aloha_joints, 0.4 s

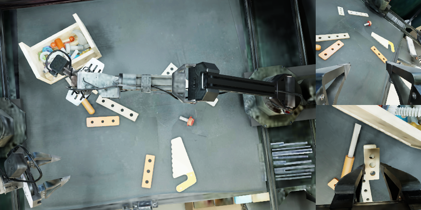R joints -9 58 -59 -6 81 33, 112 139 53, 14 14 -98, 77 -64 2, 28. L joints -68 -24 52 -112 -69 39, -143 209 196, 17 -86 -49, -81 -40 43, 61. Camera -76 -63 1097, 9 -2 -100, -12 -99 0
[-1.187, -0.414, 0.915, -1.961, -1.203, 0.684, 1.00, -0.152, 1.018, -1.031, -0.113, 1.406, 0.569, 0.47]

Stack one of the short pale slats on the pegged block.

[-1.187, -0.414, 0.915, -1.961, -1.203, 0.684, 1.00, -0.151, 1.039, -1.056, -0.114, 1.416, 0.568, 0.01]
